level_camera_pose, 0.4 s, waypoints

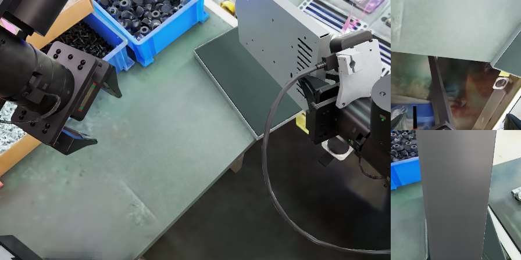R 135 480 275, -39 40 83, 91 5 41, 16. L -147 428 200, 28 95 10, 47 -23 85, 63. Camera 697, -5 92 38, 100 6 0
R534620319461540583591505541016 L463607300528595510547477585063

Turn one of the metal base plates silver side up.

R512628308429527565564487575000 L463607300528595510547477585064
